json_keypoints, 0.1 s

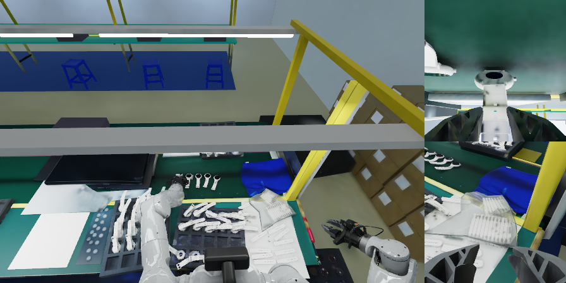R 257 -511 273, 72 39 -57, 49 -87 3, 32. L 698 249 56, 87 6 -48, -7 100 0, 19. Camera -82 51 1178, 71 -3 -71, -3 -100 1
{"right": {"points": [170.1, -557.6, 341.8, 244.1, -488.7, 272.3, 269.5, -533.9, 273.9]}, "left": {"points": [593.0, 242.2, 114.1, 696.6, 269.0, 56.3, 699.3, 229.6, 56.4]}}

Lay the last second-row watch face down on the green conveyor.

{"right": {"points": [170.1, -557.7, 341.8, 244.2, -488.8, 272.3, 269.5, -533.8, 273.9]}, "left": {"points": [589.5, 243.1, 113.9, 691.1, 260.8, 51.7, 692.6, 240.8, 51.7]}}
